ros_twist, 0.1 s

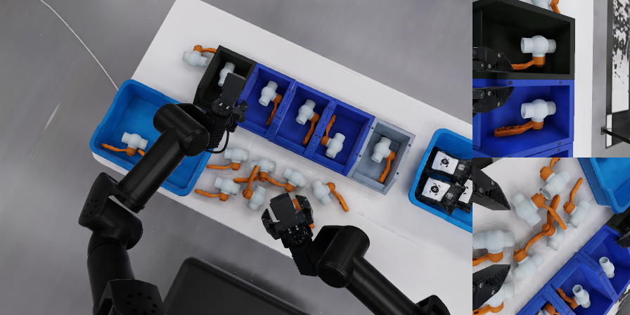R 380 68 80, 43 34 -83, 77 -63 14, 84. L 587 308 67, 57 1 -82, 2 -100 0, 23. Camera 210 125 1410, 17 8 -98, 45 -89 0

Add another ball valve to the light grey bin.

right_twist: {linear: {x: 0.043, y: 0.025, z: -0.077}, angular: {x: -0.11, y: -0.55, z: 0.18}}
right_gripper: {position: 0.050}
left_twist: {linear: {x: 0.000, y: 0.000, z: 0.000}, angular: {x: 0.00, y: 0.00, z: 0.00}}
left_gripper: {position: 0.000}
